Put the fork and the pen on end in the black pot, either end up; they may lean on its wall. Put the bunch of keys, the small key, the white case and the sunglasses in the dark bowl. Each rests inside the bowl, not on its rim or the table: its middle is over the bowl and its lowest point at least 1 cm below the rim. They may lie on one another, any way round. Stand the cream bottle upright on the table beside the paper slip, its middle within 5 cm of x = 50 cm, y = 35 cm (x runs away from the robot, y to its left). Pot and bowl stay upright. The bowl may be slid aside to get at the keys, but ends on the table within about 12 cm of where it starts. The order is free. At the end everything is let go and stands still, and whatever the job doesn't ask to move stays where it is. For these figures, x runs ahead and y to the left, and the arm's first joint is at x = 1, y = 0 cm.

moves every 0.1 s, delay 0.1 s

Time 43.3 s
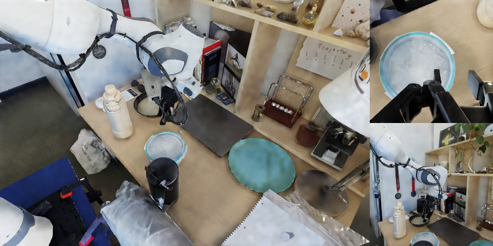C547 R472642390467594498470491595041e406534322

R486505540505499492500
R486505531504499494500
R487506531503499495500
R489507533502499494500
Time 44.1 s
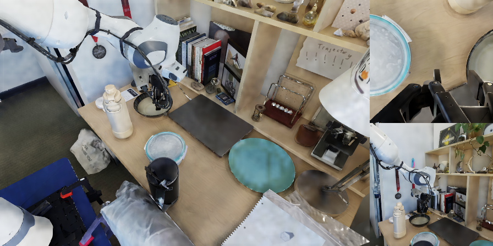C547 R466644413481598505465489593041e403535327

R496511542502499494500
R497509535501499495500
R496510537501499495500
R497511539502499495500
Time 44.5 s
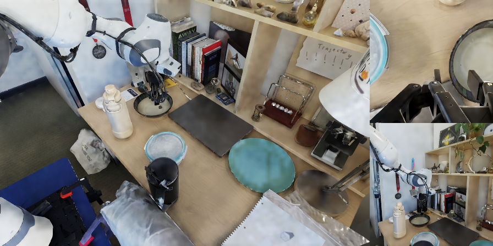C547 R464646423486599506463489592041e403537332

R497513544502498494500
R498512536501499495500
R497513538502499495500
R498514540502498494500
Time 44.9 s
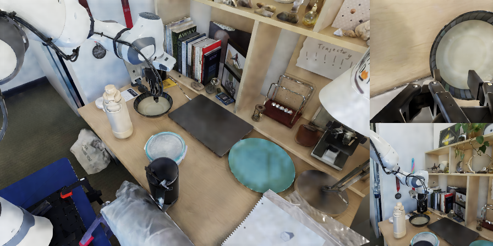C547 R461649435492599508460489591041e403540337

R498515544502498493500
R498513536502499494500
R498514537502499494500
R499515539502498493500
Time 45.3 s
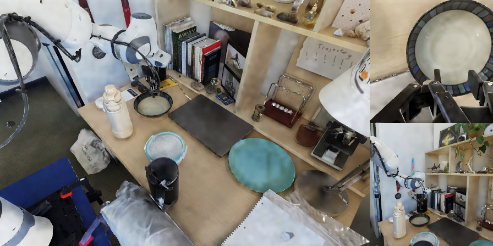C547 R459652448500599512457489590041e403544343

R500517543503498491500
R501515535502499493500
R500517536502499492500
R501518537502498491500
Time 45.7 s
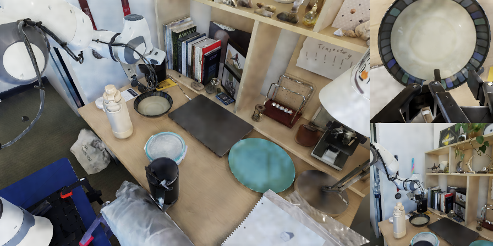C547 R456656458506599515454490588041e402549348

R501520542503498490500
R501517534502498492500
R501519535503498492500
R503520537503498490500
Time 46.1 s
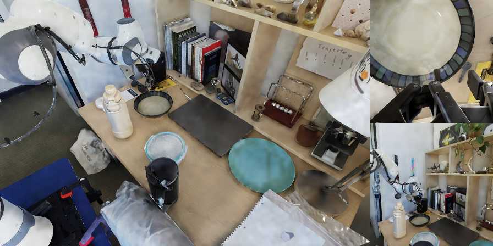C547 R454660469515597518451491587041e400554355

R503522541504498489500
R503519533503499491500
R502521535503498490500
R503522537503498489500
